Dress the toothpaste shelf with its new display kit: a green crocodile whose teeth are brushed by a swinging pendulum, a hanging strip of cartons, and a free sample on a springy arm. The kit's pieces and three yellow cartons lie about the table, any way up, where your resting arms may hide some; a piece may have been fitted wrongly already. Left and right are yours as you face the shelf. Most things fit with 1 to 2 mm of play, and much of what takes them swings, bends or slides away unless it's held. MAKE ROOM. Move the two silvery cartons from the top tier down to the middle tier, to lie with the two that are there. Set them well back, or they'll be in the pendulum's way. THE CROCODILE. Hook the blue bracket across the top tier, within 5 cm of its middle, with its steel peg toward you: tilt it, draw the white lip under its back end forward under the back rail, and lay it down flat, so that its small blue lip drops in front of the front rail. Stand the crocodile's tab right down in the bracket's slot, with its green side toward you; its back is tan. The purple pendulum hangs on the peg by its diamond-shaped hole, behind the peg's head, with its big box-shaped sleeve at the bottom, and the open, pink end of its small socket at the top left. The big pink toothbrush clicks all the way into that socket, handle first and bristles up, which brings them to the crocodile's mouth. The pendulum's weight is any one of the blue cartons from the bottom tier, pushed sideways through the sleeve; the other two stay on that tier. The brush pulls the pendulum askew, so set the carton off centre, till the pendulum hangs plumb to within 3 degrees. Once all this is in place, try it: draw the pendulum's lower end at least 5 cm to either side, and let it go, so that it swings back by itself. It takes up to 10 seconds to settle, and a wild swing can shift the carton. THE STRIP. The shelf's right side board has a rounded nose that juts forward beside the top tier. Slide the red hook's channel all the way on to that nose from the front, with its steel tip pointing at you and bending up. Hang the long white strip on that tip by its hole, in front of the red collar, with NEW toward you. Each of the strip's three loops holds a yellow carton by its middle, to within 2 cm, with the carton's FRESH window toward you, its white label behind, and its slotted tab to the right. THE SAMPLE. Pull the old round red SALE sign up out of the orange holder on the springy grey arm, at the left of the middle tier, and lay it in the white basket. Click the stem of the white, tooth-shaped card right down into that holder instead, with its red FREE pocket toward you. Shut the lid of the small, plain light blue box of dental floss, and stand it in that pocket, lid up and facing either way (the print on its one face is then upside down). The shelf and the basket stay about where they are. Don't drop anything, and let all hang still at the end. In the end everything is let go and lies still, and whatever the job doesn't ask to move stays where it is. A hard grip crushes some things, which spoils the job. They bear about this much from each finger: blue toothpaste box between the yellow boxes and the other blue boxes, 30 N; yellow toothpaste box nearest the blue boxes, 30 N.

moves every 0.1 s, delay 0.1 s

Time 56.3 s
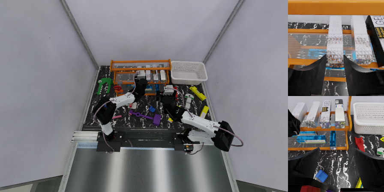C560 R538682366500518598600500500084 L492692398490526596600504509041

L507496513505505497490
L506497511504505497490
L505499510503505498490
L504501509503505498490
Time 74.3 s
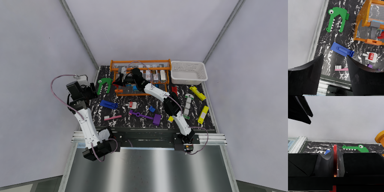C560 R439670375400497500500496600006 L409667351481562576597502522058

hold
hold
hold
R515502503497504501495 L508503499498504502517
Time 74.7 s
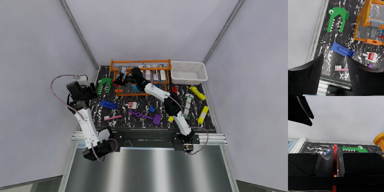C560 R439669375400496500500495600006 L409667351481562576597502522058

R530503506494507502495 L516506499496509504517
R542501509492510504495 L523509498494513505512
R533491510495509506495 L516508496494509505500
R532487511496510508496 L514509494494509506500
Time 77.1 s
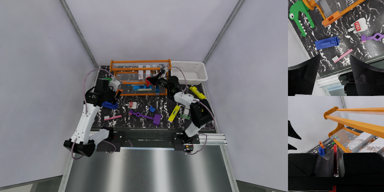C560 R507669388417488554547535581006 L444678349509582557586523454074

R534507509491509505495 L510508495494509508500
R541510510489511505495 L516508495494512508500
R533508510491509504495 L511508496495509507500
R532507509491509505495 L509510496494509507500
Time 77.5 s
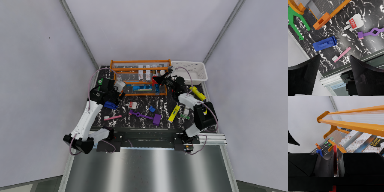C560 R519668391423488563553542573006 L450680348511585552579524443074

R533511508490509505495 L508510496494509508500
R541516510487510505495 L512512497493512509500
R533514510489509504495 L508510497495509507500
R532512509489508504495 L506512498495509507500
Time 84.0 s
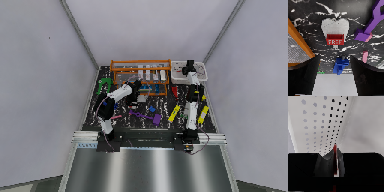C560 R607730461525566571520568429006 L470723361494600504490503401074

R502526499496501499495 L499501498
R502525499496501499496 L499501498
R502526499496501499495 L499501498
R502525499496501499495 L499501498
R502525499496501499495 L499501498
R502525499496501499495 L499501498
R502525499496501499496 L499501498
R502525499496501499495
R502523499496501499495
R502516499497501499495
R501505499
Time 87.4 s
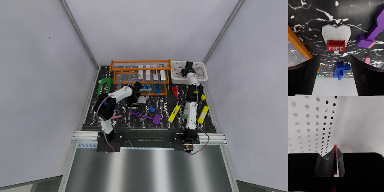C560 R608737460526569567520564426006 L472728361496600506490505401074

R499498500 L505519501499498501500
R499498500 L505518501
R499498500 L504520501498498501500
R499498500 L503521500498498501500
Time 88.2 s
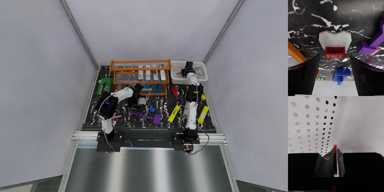C560 R608737460526569567520564426006 L472734361496600505490504401074

R499498500 L502511500
R499498500 L502511500
L502511500
L502511500
L502511500
L502511500
L502510500
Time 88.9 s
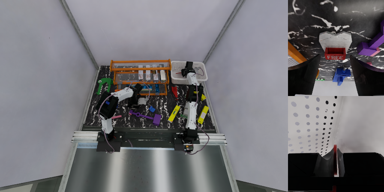C560 R608737460526569567520564426006 L472735361496600505490504401074

L501506500
hold
hold
hold
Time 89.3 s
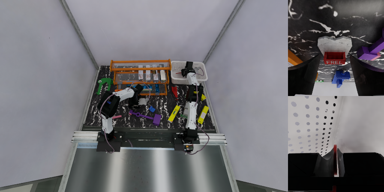C560 R608737460526569567520564426006 L473737361495600503491503400074

hold
hold
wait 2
R501497501
R500497501
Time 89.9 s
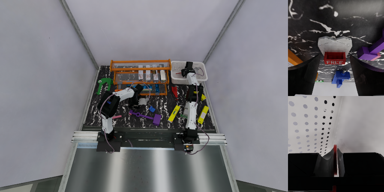C560 R608737460526570567520564426006 L473737361495600504492503400074

R500497501
R500497501
R500497501
R500497501
R500497501
R500497501 L500499500500501500460
R500497501 L500499500500501500460
R500497501 L500499500500501499460
R500497501 L500499500500500500460
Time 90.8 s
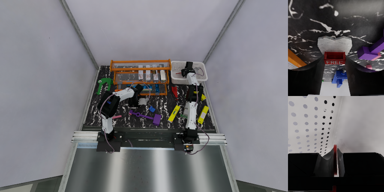C560 R608737460526570567520564426006 L472737361495600504491503400047

R500497501 L500499500500500499460
R500497501 L500499500500500499460
R500498501
R500498501
R500498501
R500498501
R500498501
R500498501
R500498501
R500498501
R500498501
R500498501
R500498501
R500498501
R500498501
R500498501
R499498501
R500498501
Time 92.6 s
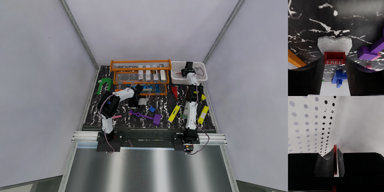C560 R608737460526570567520564426006 L472737361495600504491503400047

R500498501
R500498501
R500498501
R500498501
R500498501
R500498501
R500498501
R500498501
R500498501
R500498501501500500535 L497485500501499500490
R500498501501500500535 L494470499503497499490
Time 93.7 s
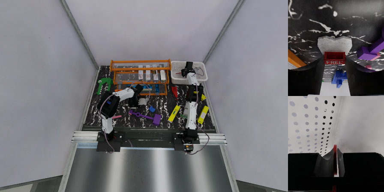C560 R608737460526569567520564426007 L473737361495600504491503400047

R500498501501500500530 L492458498504496499490
L487451497507492497490
R500502499 L482452495510488496490
R500504498 L479459495510485496490
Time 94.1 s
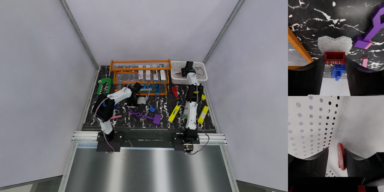C560 R608735461526568568520565427040 L471725359499600509493509401047

R495499492 L477463491510483496490
R491494486 L475467489509483497490
R489491483 L475472490508483498490
R491472486502500500500 L473467491510481497490
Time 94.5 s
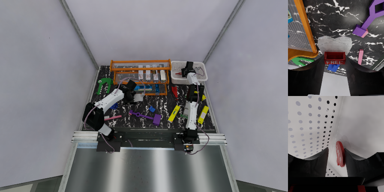C560 R607734458526569568520565426040 L466711356506598521505521402047

R491460488504500500500 L471463492512479496490
R491456489504500500500 L474467496512479495490
R493456491505500500500 L477473499511480495490
R494462491504500501500 L482482502509482495490
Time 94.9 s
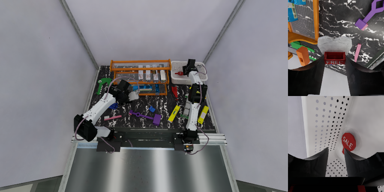C560 R606718455527564572521569431040 L460699353510593535521532408047

R494486491 L486493504505485498490
R494490490499500501500 L489496507506486496490
R494490488498499501500 L490494511508486494490
R494483486499499500500 L490492514510484492490
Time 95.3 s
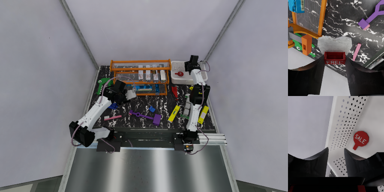C560 R606704454527558577522574436040 L456695352511591541532535412047

R496475479502497498500 L493488519513484490490
R498474473504496496500 L496487521514484489490
R500478470504495495500 L497489522513484488490
R501479471507492493500 L497488523513485487490
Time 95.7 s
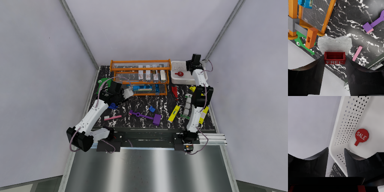C560 R605693447527554579524576440040 L453692352513586550545540420047

R500481472508490492500 L498487524513485487490
R501484469508489491500 L499486523514485486490
R502490481506492493500 L502488521511488489490
R500488481507491492500 L501488521511488488490
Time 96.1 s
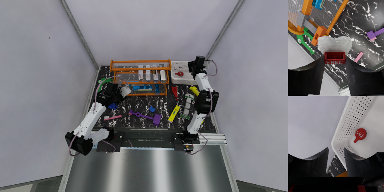C560 R605683437526546585534578448040 L452690354515579559557542429047

R499488479507490492500 L500487522512488488490
R499491470507489491500 L498487522513487487490
R500493479505491493500 L499487520512489489490
R497488479507491492500 L500484522513488488490
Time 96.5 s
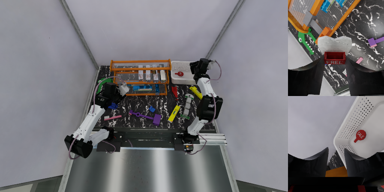C560 R605675428523536590544579457040 L451688356516574566566541437047

R493489478507489492500 L500484523513487487490
R490496473506489492500 L498484523514486486490
R482496473506488491500 L496482524515485485490
R474495476508488491500 L495479524516485485490
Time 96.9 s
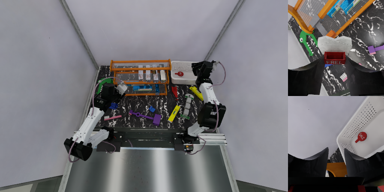C560 R603667419520526595553578467040 L451686358518567572574539446047

R468500479507488491500 L495478525516485485490
R461506483505489492472 L495478525516485485490
R455509485505489493472 L495478525516484485490
R453512486504490493480 L494478524516484485490
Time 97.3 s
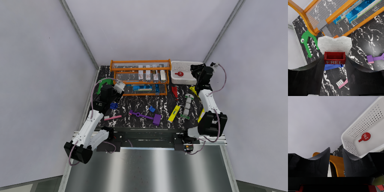C560 R595661410513515598562576480022 L450684360518557580583535456047

R467515492502493495500 L493480522513486488490
R470513492503495494500 L493479521514486488490
R470512491503496494500 L493478521514485488490
R461515487503494493500 L493478521515484487490
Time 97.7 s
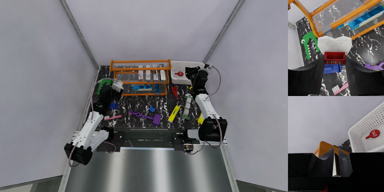C560 R583659405506508600567573490012 L450681362517549586589530466047

R469514491502495495500 L494479519513487489490
R471513492503496494500 L494478520514486488490
R470514491503497494500 L494478520515486487490
R461516487502496493500 L493477520516485485490
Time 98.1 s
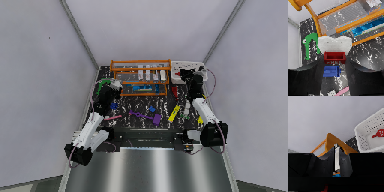C560 R572658399500501600572570499012 L449679365512542590594525476047

R469515491501496494500 L494479517514487488490
R471513492502497494500 L495476517515487487490
R471515491502497493500 L495475517516487487490
R463518488502496492500 L494475518516486485490
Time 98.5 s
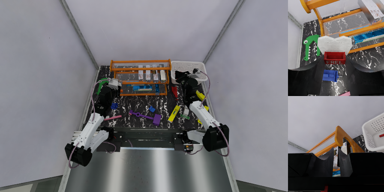C560 R561656394495495600575566507012 L448677367508534594597518486047

R468518491501496493500 L494477516514487487490
R470516492502497493500 L494479515514488487490
R471516492502497493500 L495483513513489487490
R466517490502496492500 L494487512512489487490
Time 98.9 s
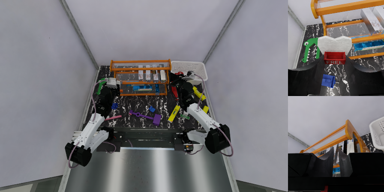C560 R551655389490490599578561514012 L447675369503526597599511494047

R468517492501496492500 L495486511511490488490
R474517497501497492500 L495486510510491489490
R479519500500498492500 L495489508509493489490
R480523502499497492500 L495492507508493490490
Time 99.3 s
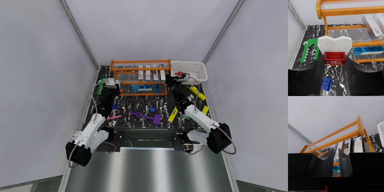C560 R542653384484484598579557522012 L446675370499521598600504500047

R480527504497497492500 L495493506507494491490
R480529505496497492500 L495491506507494491490
R480531506496497492500 L494490507507494492490
R480531506495497492500 L495491507507495492490
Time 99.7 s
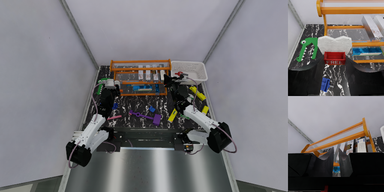C560 R538652383482481597581553525012 L446677369499521598600500501047

R481530506496497492500 L495492507507495493490
R482531506495497492500 L494492506507495493490
R484530507495497493500 L494490506506495493490
R487530507494498494500 L494488507506495494490
